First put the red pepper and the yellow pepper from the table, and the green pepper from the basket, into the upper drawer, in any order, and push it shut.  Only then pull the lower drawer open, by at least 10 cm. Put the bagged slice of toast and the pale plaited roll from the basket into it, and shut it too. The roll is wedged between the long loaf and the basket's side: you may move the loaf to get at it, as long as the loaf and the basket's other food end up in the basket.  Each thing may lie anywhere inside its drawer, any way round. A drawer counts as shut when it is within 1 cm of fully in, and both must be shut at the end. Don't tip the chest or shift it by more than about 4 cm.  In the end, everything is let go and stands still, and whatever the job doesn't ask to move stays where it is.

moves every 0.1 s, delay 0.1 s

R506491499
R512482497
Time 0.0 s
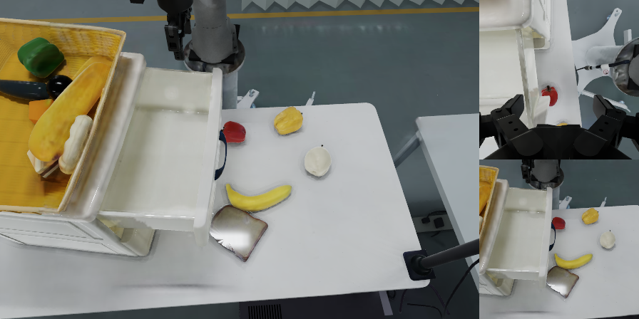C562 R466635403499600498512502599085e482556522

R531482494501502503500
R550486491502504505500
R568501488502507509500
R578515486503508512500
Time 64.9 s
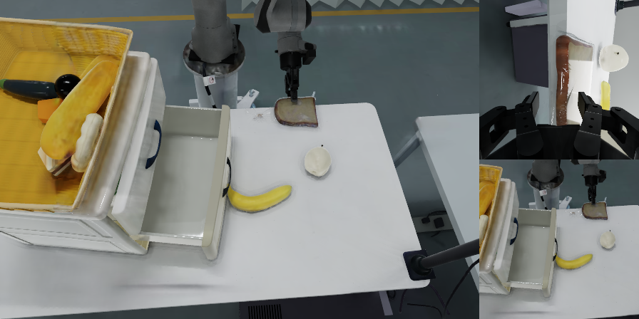C562 R547717425504548412502412452049e525573450

R499498501
R498499502
R498499502
R499500502
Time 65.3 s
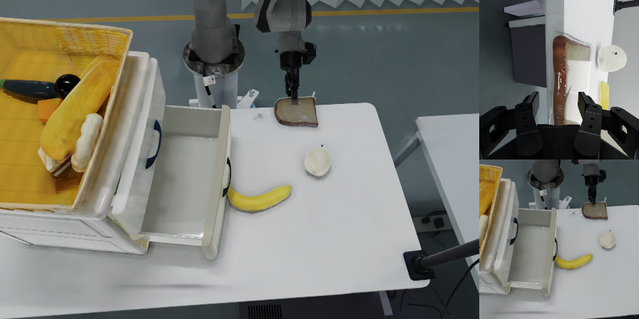C562 R547717425504547412502412453049e525573450

hold
hold
hold
hold
R501500501500500500460
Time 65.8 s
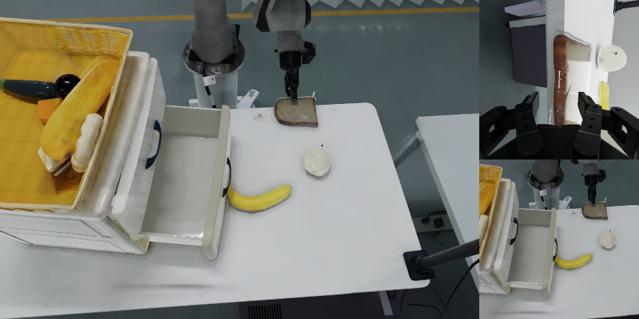C562 R546717425504547412502412453049e525572450

R501500501500500500460
R501498501500500500460
R500497500500500500468
R500496501500500500482
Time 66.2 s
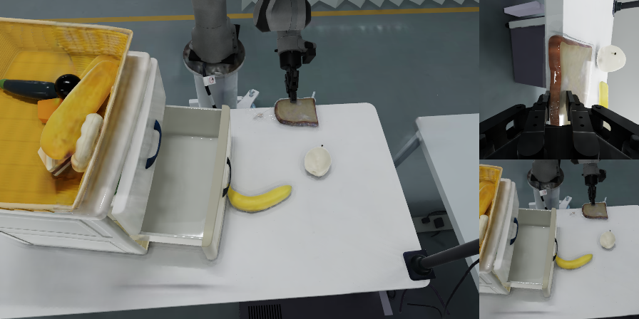C562 R547716425505547412502412453017e524572451

R498496502501500501484
R498484502501501501484
R498472502501501501484
R497458502
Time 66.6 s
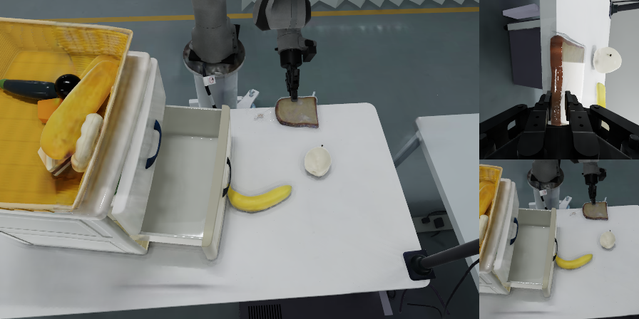C562 R547714425506547412501412453015e522569453

R496447500
R493433496500502503487
R490423492500504503488
R483415480500512503490
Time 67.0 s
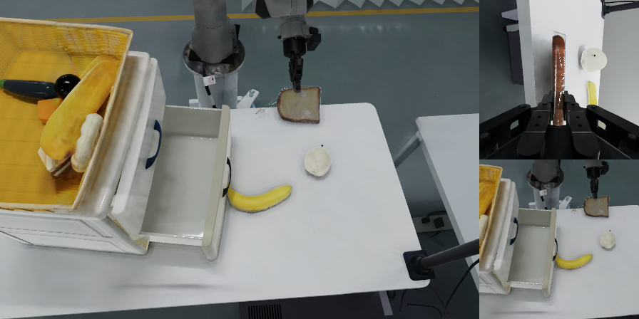C562 R548701426504549413500413451010e510558466

R477409468500518502490
R470415453501525500490
R465424443503529499490
R458440435506535498490
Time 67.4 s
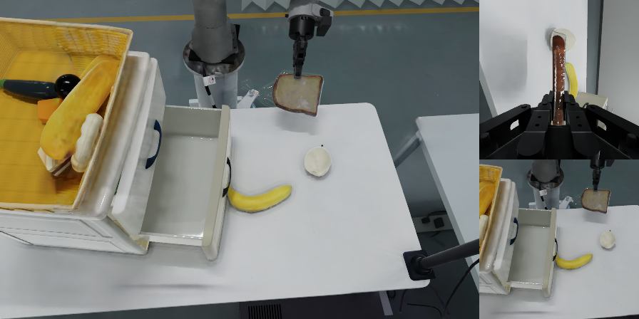C562 R542676417487550414492413451010e487548491

R456453432509538498490
R458464431511541497490
R460469429511543497490
R462475429511544496490
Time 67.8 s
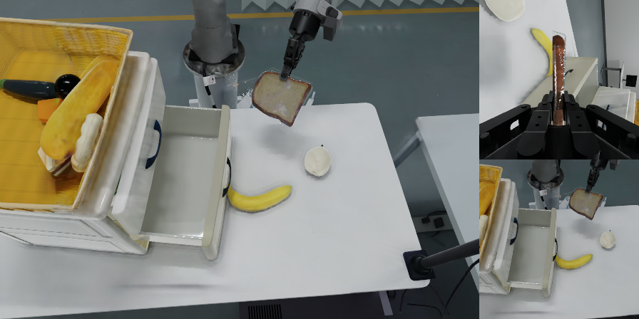C562 R528658398459554426469416456010e480548497

R464481429512544496490
R464489428513544495490
R464493426513544494490
R462498423512543493490
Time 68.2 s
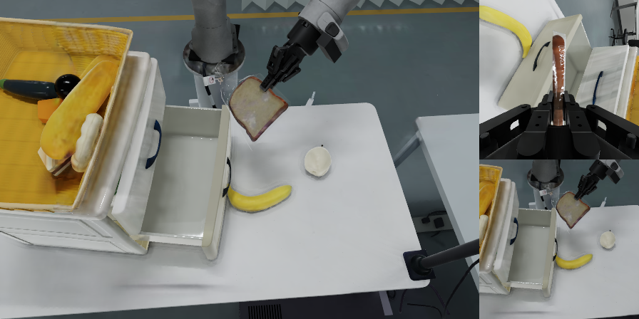C562 R513646378436560452447420471010e484548485

R461501422511542493490
R458509422510539493490
R456515423509537492490
R454526426508531493490
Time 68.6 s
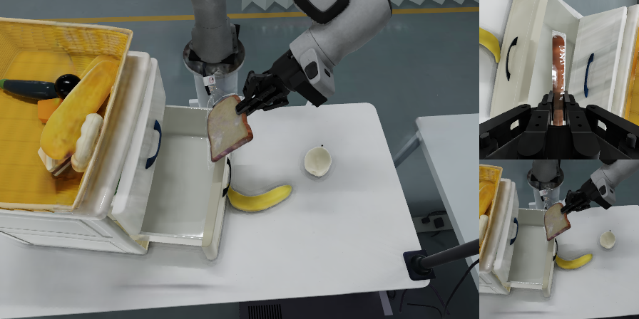C562 R498641356428567483433426493010e488551462

R452534429507527494490
R451546438507518494490
R451554445507511494490
R452559456507506492490
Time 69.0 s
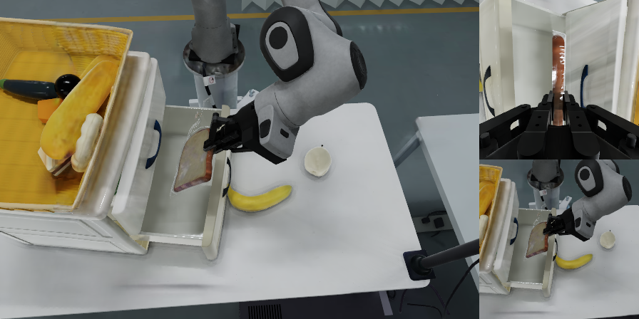C562 R480647336430571500429430509010e487560442

R453560464506503491490
R455559475505502491490
R456558483505501491490
R462556491505501493490
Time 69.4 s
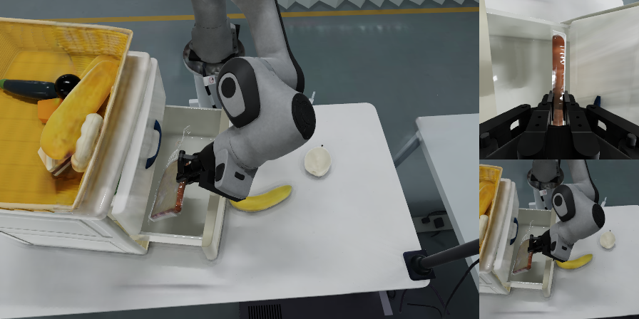C562 R464662325434575503425434510010e483567432

R466556497505500495490
R472556501505500498490
R475555504505500501490
R478553504505500504490
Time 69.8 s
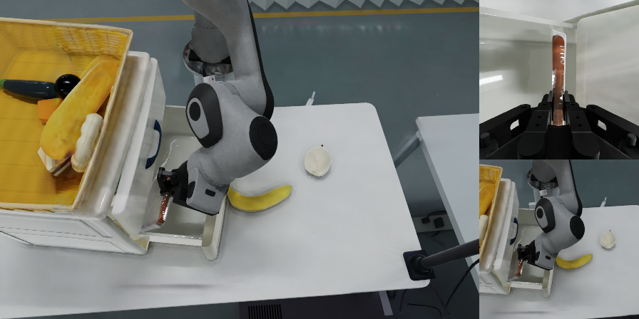C562 R454675324438578504423438510010e479571427

R479551502504500507490
R481549501503500509490
R482547500502500509490
R487535499502500507490
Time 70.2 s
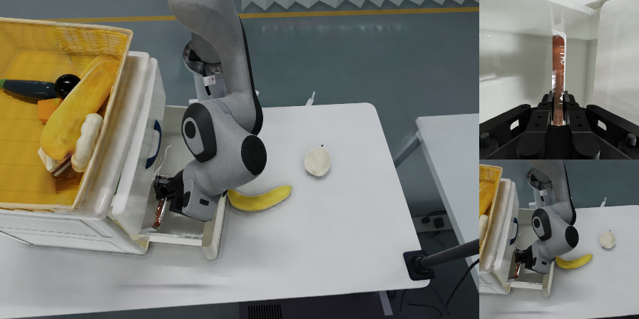C562 R449686325434575506425434508010e478575423

R491524498501500505490
R497519496501500501514
R502520495500500497506
R505526496500501492516
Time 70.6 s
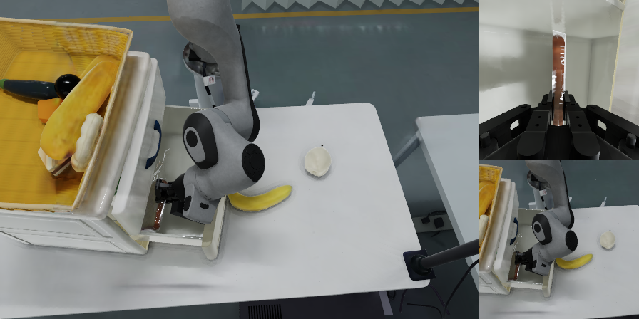C562 R448691326433574506427433508014e478578421

R507532498500501487507
R507535502501502485522
R506534504503502483514
R503528506504501487527
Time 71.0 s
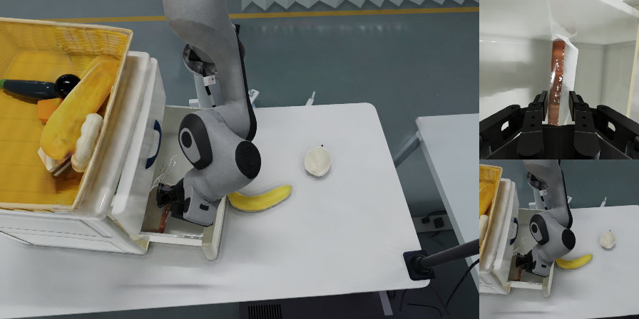C562 R450695323439579502421439510027e477578420

R501522506504501491516
R501519506504501495514
R502517507505501496500
R502517507505500497500
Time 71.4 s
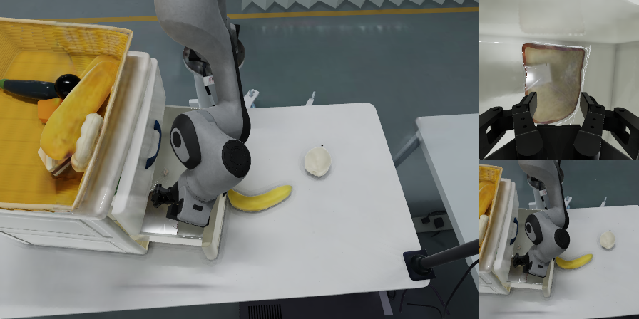C562 R451697323446584502417446511054e474578420

R501517507505500497500
R499515506504500498500
R498511503503501498500
R499506500
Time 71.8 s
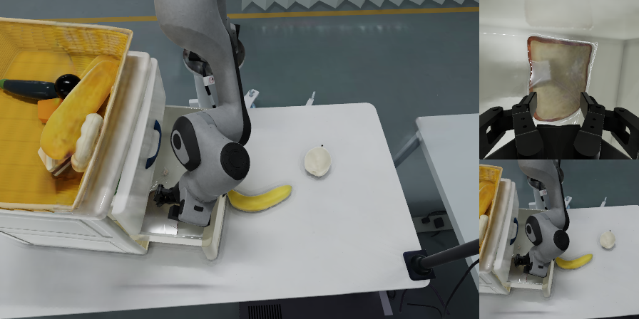C562 R451701325448585505415447509054e474579420

R499501498
R500497496
R501497495
R501498497
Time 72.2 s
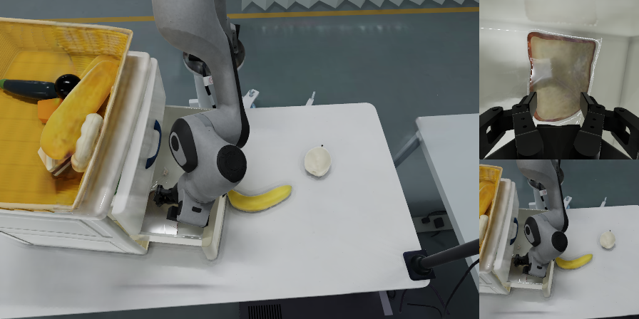C562 R451702325449586506415448509054e473580419

hold
hold
hold
hold
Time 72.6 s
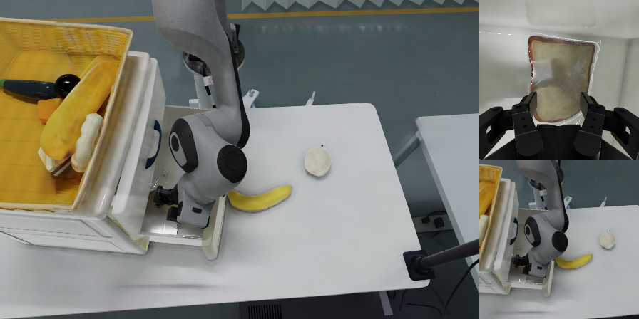C562 R451702324449586505415448509054e473580419

hold
hold
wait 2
R496488500501500507468
R492478501501500514468
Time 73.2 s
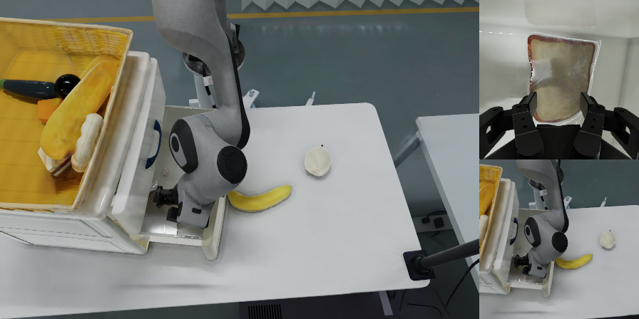C562 R451702325448585506415448509053e473580419

R494463499501499515471
R496452497499498514485
R504441496497498506500
R510433497496498500500
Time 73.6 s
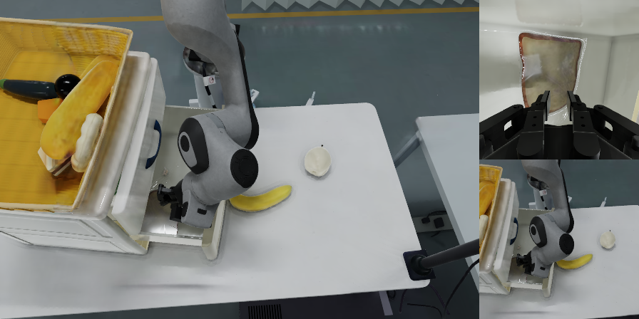C562 R451694325441580510420441508022e476579420

R517424499496499492500
R525420502497499485500
R524414505497500485540
R520410507497500488540
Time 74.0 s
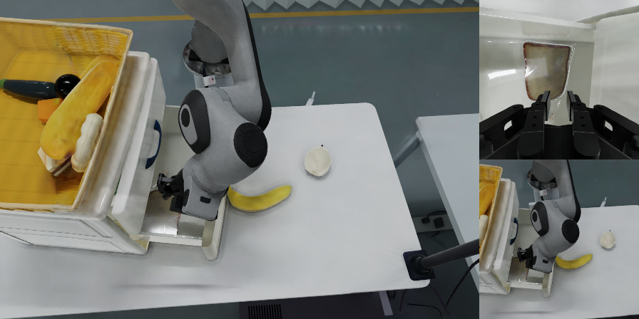C562 R458674322448585507415448509023e477571427

R511409513496500489540
R505411517495501489540
R494413525493501488532
R485415531492502486521
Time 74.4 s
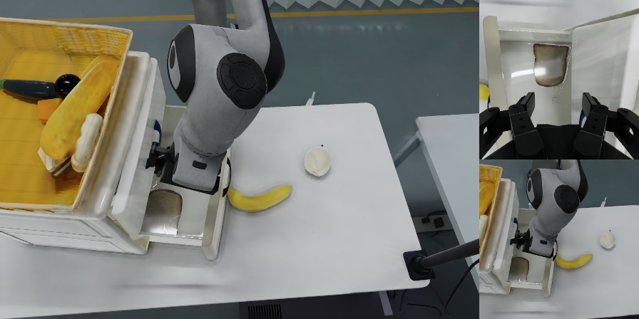C562 R464646323460592503409460511065e476562438

R475418537492502485509
R468422544492503485500
R460429548492503485500
R454435551492503485500
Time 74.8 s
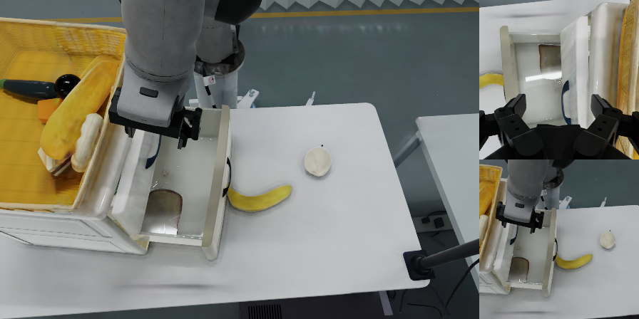C562 R459620330477597496404478515080e474554453

R444446552493503486500
R438455551494503487500
R432475545495503491500
R430491538496503493500
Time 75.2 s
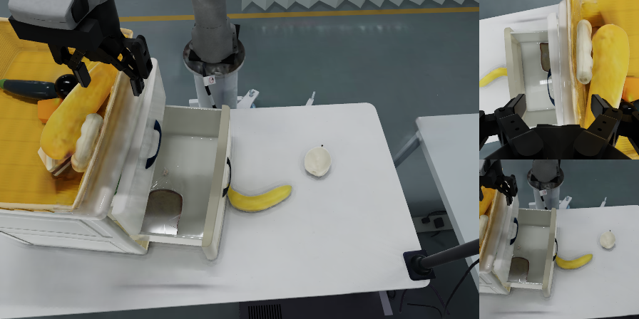C562 R443600343493599489402495518080e472549466

R441508528498502496500
R453518521
R473517513
R487512507
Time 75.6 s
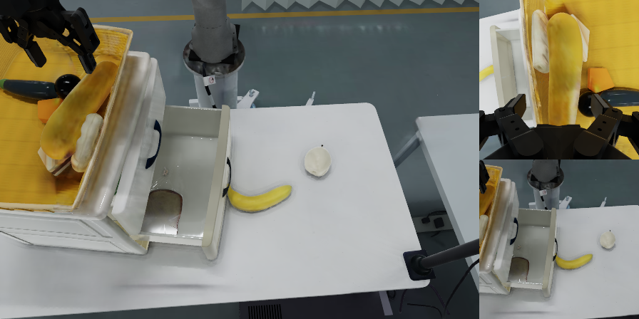C562 R425599350498599487402501519080e470549469

R495508503
R497506503
R496505503
R496505503
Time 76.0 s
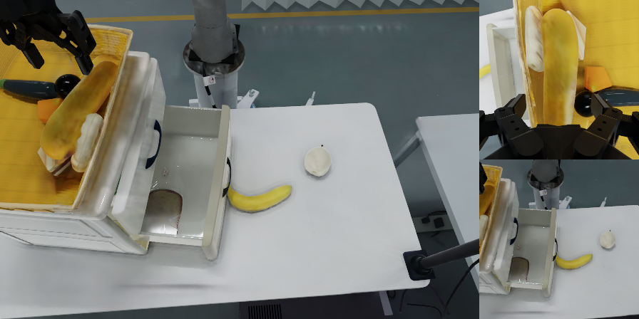C562 R423601351498599487402501518080e470549469

R497505504
R497503505
R498500505
R499498505
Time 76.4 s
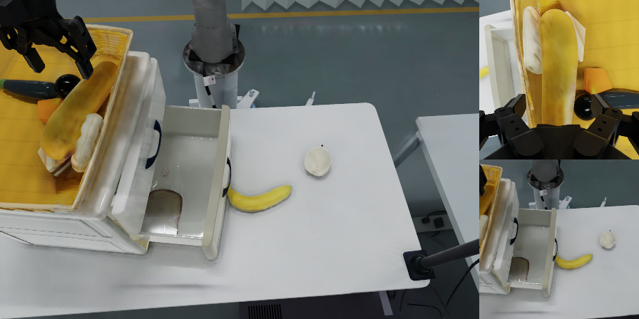C562 R423603350498599487402501519080e470549470

R500497504
R500497503
R500499502
hold
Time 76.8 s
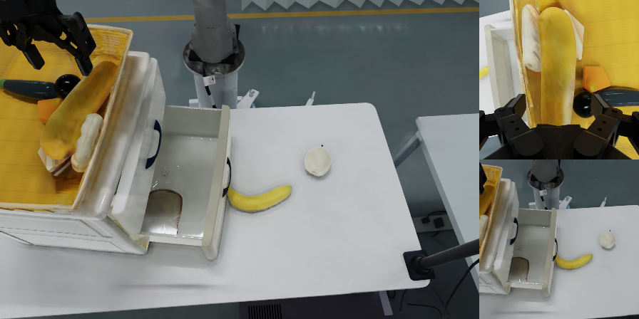C562 R423602352498599486402501519080e470548471

hold
R499501499
hold
hold
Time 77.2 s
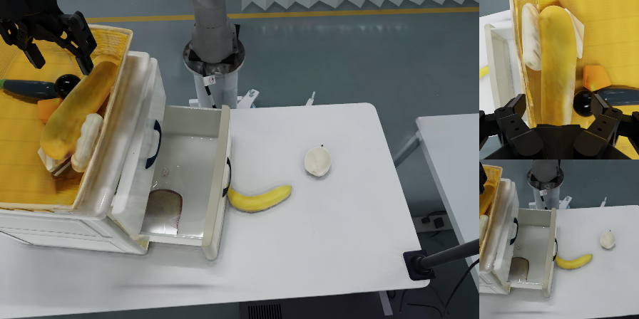C562 R423602352498599486402501519080e470548471

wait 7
R499517494
R499534490
R499550488
R500559488
R502554490
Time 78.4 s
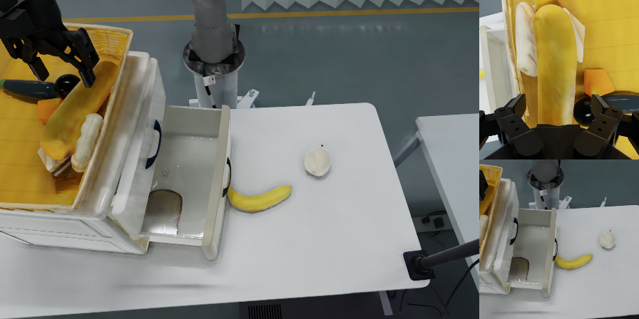C562 R422610350497599485402500520080e470549470

R502546492
R503528496
R504513498
R504503499500500500460
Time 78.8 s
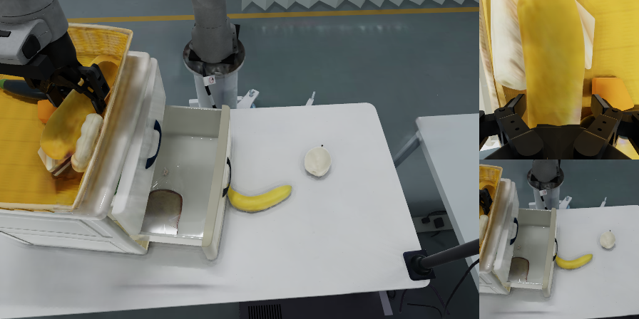C562 R421624348498599487402500520080e469549466

R504499499500500500460
R504499500500500500460
R504499500500500500460
R504500500500500500460
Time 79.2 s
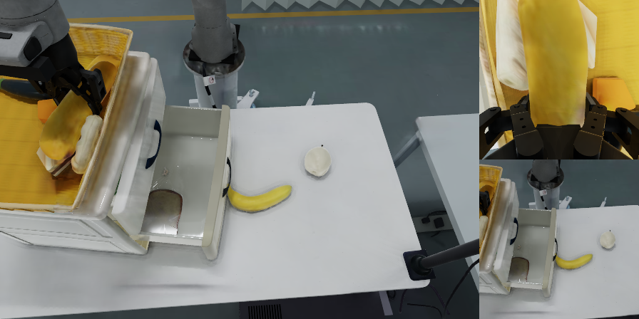C562 R421624347498599486402500520056e469549466

R504501500500500500460
R504483500500500500460
R503464500
R497453498501498501490
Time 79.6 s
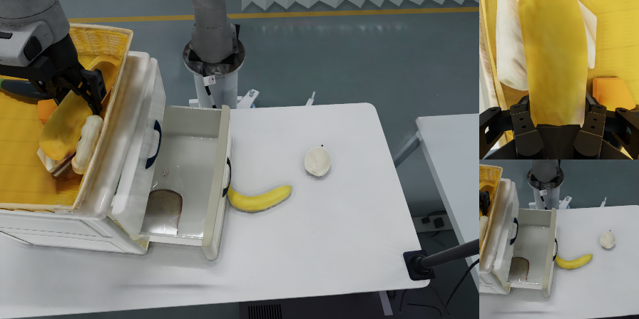C562 R422623347498599486402500520056e469549466

R490446497501496501490
R471458490503487502490
R453473484506477502490
R429490474509467502490
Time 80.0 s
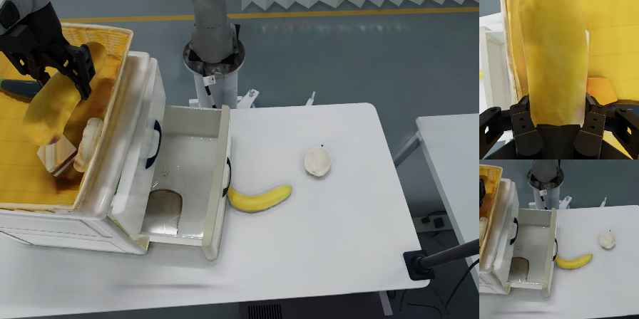C562 R420609347498599486401500514056e468550465

R412502464511462502490
R409510458511461501490
R415513457510462500490
R440510466507472500490
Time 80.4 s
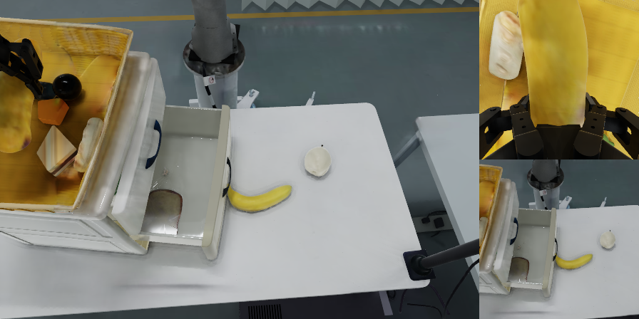C562 R399608341499600495402498479056e458558449

R458515473504480499490
R471519480502486499490
R481526489501490499490
R487533495501493499490
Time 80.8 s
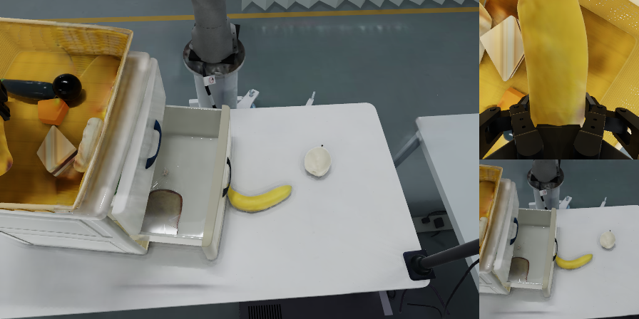C562 R387615333500600500408500461056e448571434

R490535499500495499490
R493536501500496500490
R495525504500496500490
R496514506500496500490
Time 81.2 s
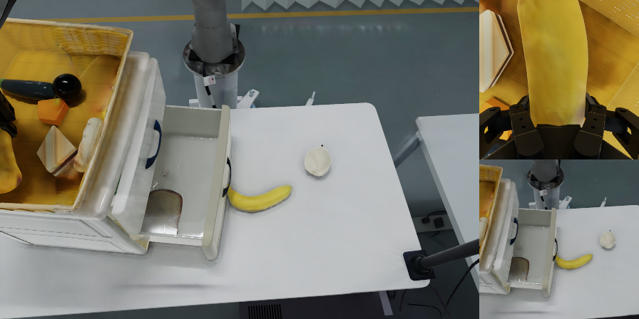C562 R385625331500600500409500460056e447573432

R497503507500496500524
R496498508500496500524
R496499508500496500524
R496499508500496500517
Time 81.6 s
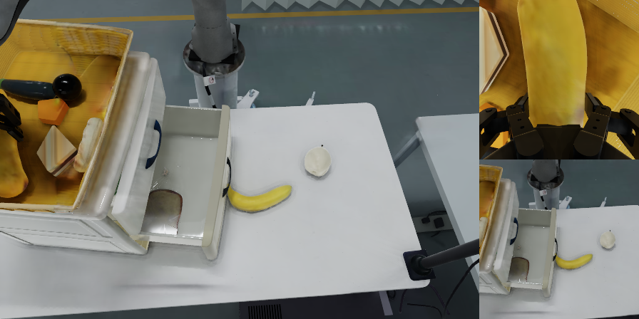C562 R385628331500600500409500459069e447573433

R496499507500497500505
R497500505
R499500503
hold
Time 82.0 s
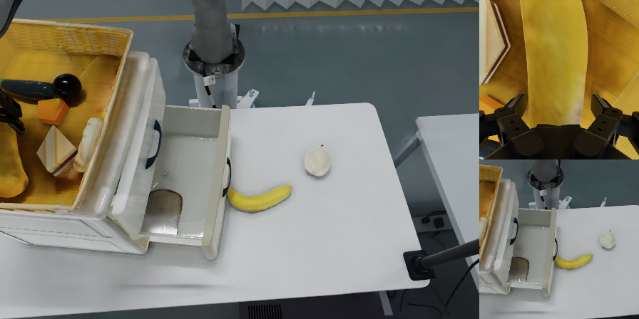C562 R384627333500600500410500457080e447572434

hold
hold
hold
hold
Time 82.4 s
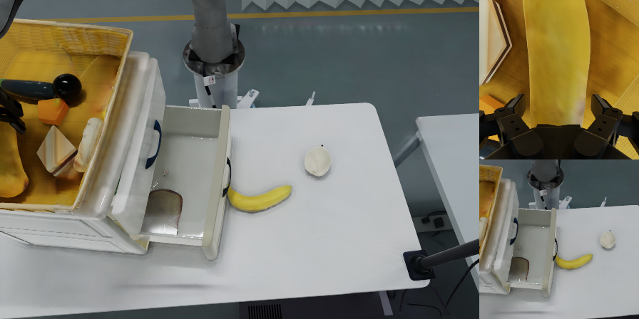C562 R384627333500600500410500456080e447571434

hold
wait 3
R500483499
R500465499
R510457494499503500460
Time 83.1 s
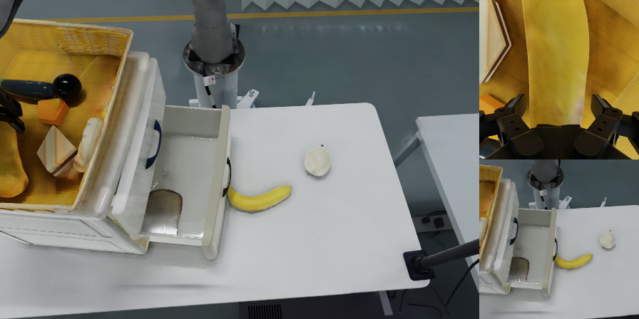C562 R384626333500600500410500456080e447571434

R519456489498507500460
R541470477496514499460
R560484469494520499460
R578493463492524498460
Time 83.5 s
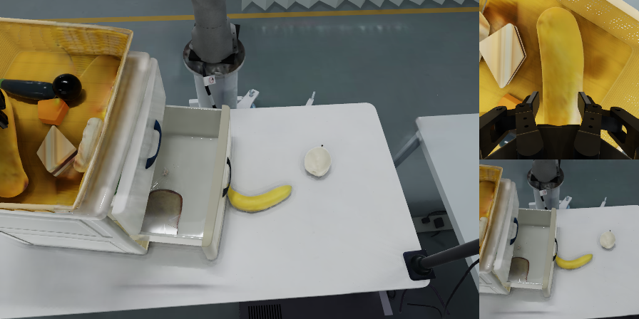C562 R389614330499600496407498463042e449571434

R587496461491526497464
R589497465491527496478
R586496469490527495493
R569499476491524495500
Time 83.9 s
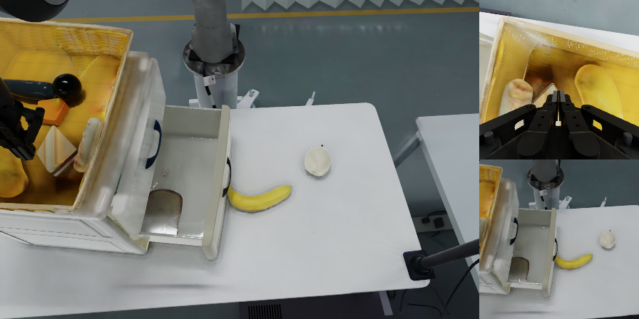C562 R414612315497599487401495487001e457567434

R554502483493521494500
R527516492496515495500
R507529498498510496499
R492537503499506497499
